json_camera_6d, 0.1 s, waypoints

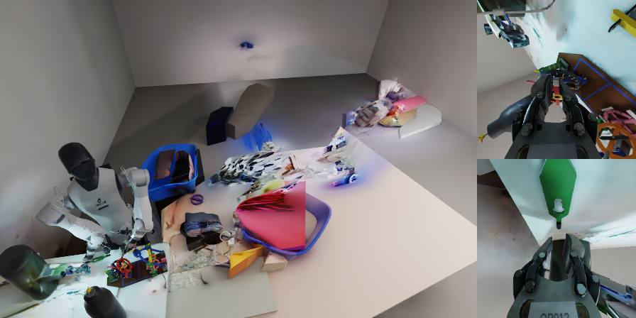R -1041 685 1645, -51 78 38, 36 59 -73, 21. L -768 624 1575, -62 78 7, 48 31 82, 11. Camera 1658, 0 -78 -62
{"right": {"position": [-1.041, 0.685, 1.645], "rotation": [0.784, 0.231, 0.577, 0.361, 0.586, -0.725], "gripper": 0.021}, "left": {"position": [-0.768, 0.624, 1.575], "rotation": [-0.621, -0.541, 0.567, 0.479, 0.310, 0.821], "gripper": 0.011}}

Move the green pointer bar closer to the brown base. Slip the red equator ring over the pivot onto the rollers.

{"right": {"position": [-1.042, 0.685, 1.645], "rotation": [0.785, 0.230, 0.576, 0.360, 0.587, -0.725], "gripper": 0.023}, "left": {"position": [-0.774, 0.629, 1.576], "rotation": [-0.621, -0.542, 0.566, 0.477, 0.311, 0.822], "gripper": 0.000}}
